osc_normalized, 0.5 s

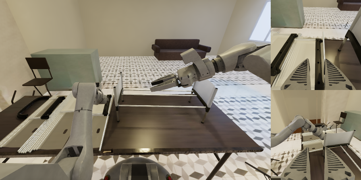R 218 -63 355, 17 87 -45, 98 -20 0, 50. L 445 268 102, 74 7 -67, 9 -100 0, 50. Base. Camera -236 27 596, 87 0 -50, 0 -100 1

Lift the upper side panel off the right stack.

[0.000, 0.000, 0.000, 0.000, 0.000, 0.000, 0.17, 0.163, -0.017, -0.273, -0.012, 0.161, 0.004, 0.43, 0.002, 0.000, 0.000]
